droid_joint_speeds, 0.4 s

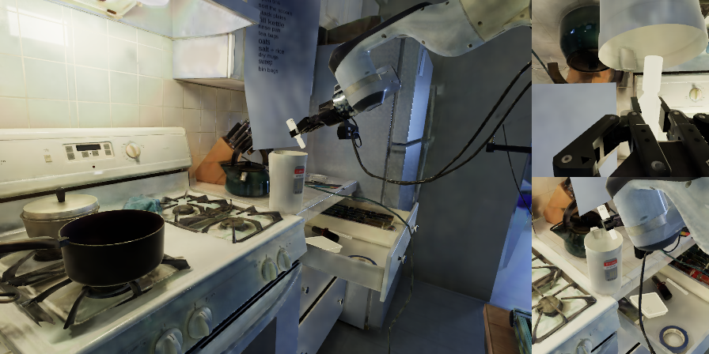R joints -16 12 -1 -107 78 165 -85, 734 -235 458, 85 1 -53, 0 100 1, 23. Camera 275 661 514, 52 -83 -21, -84 -55 7

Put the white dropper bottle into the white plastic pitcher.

[0.02, 0.03, 0.02, 0.04, 0.05, 0.03, -0.02, 1.00]
